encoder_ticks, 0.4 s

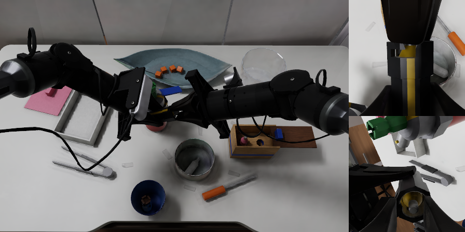R joints 20 90 -49 74 44 -5, 282 -37 213, 17 81 -56, -37 -47 -80, 22. L joints -23 105 -66 -57 55 106, 288 11 182, -7 -72 -69, -100 9 0, 28. Camera 0 -28 706, 48 0 -88, 1 -100 0
2276,3069,1489,2886,2551,1992,22,1782,3245,1297,1399,2670,3255,28

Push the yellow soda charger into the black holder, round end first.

2234,3040,1492,2838,2592,2019,25,1785,3239,1302,1411,2666,3247,17
